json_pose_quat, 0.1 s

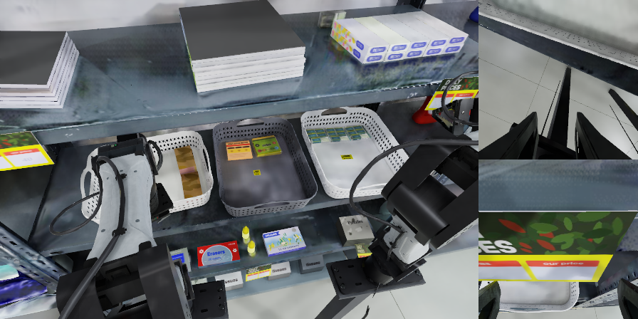R 192 -393 315, 85 0 -53, 0 -100 1, 98. L 159 281 106, 10 15 -98, 44 -89 -9, 35. Camera -176 124 662, 66 -10 -74, -16 -99 0
{"right": {"position": [0.192, -0.393, 0.315], "rotation": [0.002, 0.875, 0.003, 0.484], "gripper": 0.098}, "left": {"position": [0.159, 0.281, 0.106], "rotation": [0.062, -0.971, -0.221, -0.067], "gripper": 0.035}}

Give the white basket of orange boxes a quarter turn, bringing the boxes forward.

{"left": {"position": [0.156, 0.299, 0.100], "rotation": [0.129, -0.933, -0.321, -0.098]}}
